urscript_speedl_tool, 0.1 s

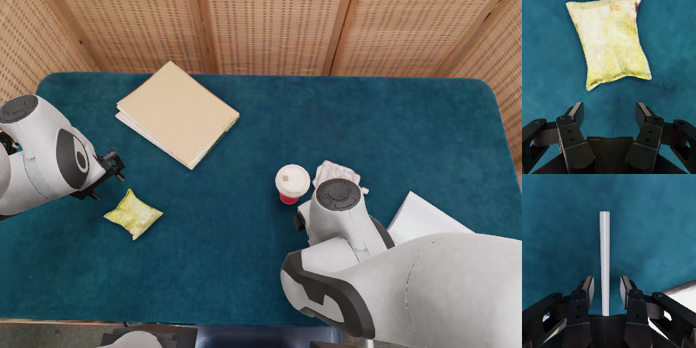R 154 821 98, 11 97 -22, 91 0 42, 32. L -390 802 293, 4 100 -5, -73 0 -68, 60. Camera 861, 0 93 37, 100 0 0

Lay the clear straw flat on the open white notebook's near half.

speedl(in_tool([0.005, -0.005, 0.019, 0.00, 0.00, 0.00]), a=5) # right
rq_move(159) # right
speedl(in_tool([0.000, 0.000, 0.000, 0.00, 0.00, 0.00]), a=5) # left
rq_move(75) # left
